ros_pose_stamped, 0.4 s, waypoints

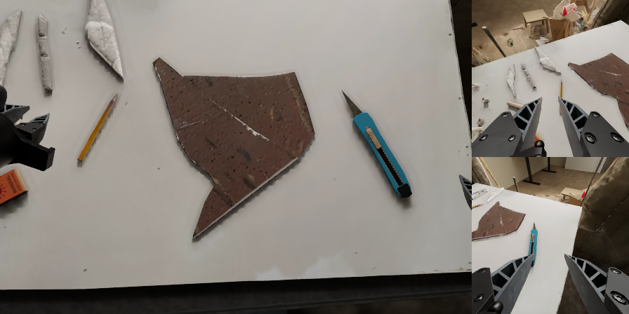R 265 -322 132, 64 31 -70, 43 -90 -1, 47. L 334 251 135, 52 -21 -82, -36 -93 1, 27. Camera 152 -2 854, 18 -1 -98, 0 -100 1
right_pose: {position: {x: 0.2649, y: -0.3218, z: 0.1325}, orientation: {x: -0.901, y: -0.199, z: -0.375, w: 0.089}}
right_gripper: {position: 0.0468}
left_pose: {position: {x: 0.3341, y: 0.2508, z: 0.1353}, orientation: {x: 0.939, y: -0.176, z: 0.290, w: 0.058}}
left_gripper: {position: 0.0270}

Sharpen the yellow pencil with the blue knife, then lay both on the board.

right_pose: {position: {x: 0.2708, y: -0.3040, z: 0.1127}, orientation: {x: -0.901, y: -0.201, z: -0.373, w: 0.090}}
right_gripper: {position: 0.0463}
left_pose: {position: {x: 0.3299, y: 0.2422, z: 0.1134}, orientation: {x: 0.942, y: -0.167, z: 0.286, w: 0.057}}
left_gripper: {position: 0.0265}
